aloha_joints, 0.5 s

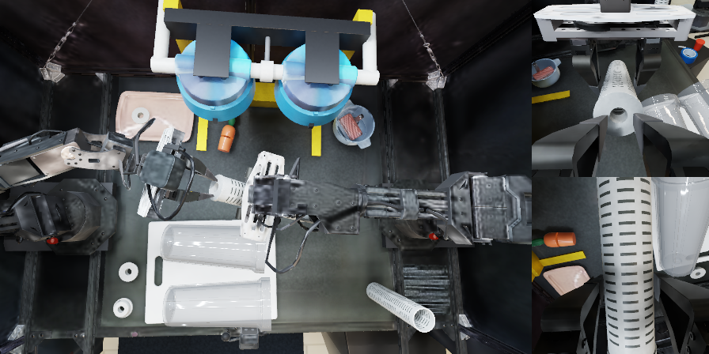R joints -3 13 -20 -4 83 -169, 38 7 266, 8 23 -97, -97 24 -2, 48. L joints 23 -23 26 -42 47 56, 52 77 314, -20 -78 -59, -97 26 -1, 25. Camera -7 0 856, 14 -5 -99, -1 -100 5
[0.400, -0.397, 0.460, -0.736, 0.813, 0.986, 0.41, -0.056, 0.220, -0.353, -0.067, 1.456, -2.952, 0.78]

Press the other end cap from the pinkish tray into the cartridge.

[0.476, -0.487, 0.495, -0.743, 0.888, 0.970, 1.00, -0.055, 0.214, -0.338, -0.049, 1.461, -2.913, 0.49]
